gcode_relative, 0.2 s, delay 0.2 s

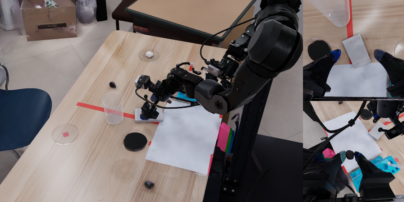R 143 -52 97, 35 65 -67, 88 -48 0, 23. L 345 0 39, 51 -4 -86, -8 -100 0, 92. Camera 77 856 912, 21 -70 -68, -96 -29 1

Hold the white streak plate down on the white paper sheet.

T1 G91 G1 X0.0 Y0.0 Z0.0 A0.0 B0.0 C0.0 S0.0
T2 G91 G1 X-0.5 Y-2.3 Z-3.1 A-0.3 B0.2 C-0.1 S92.8
